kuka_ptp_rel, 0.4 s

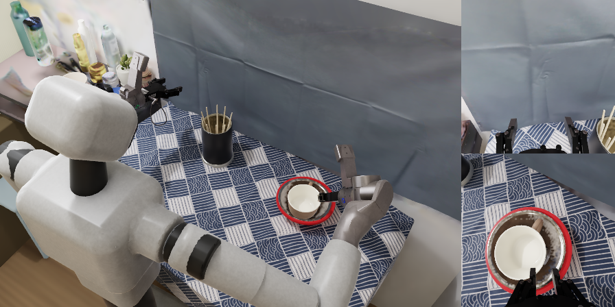R joints 26 62 -19 -83 24 50 59, 489 -376 116, 38 43 -82, 57 -80 -16, 24. L joints -10 10 0 -117 -10 53 -5, 572 230 257, 95 -16 -26, -16 -99 2, 70. Camera -336 -506 1154, 60 33 -73, 49 -87 0

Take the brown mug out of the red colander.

R: PTP_REL {A1 2.32, A2 -4.22, A3 -3.03, A4 3.66, A5 -2.15, A6 -1.61, A7 -1.65}
R: GRIP(22.6)
